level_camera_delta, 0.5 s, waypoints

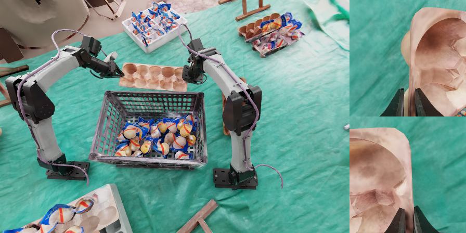R 51 656 477, -28 93 23, 95 31 -8, 8. L -306 657 522, 58 80 17, 82 -55 -18, 10. Camera 788, -2 92 38, 100 2 0

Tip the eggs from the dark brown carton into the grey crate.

R491553522489502508498 L490550524490500502495
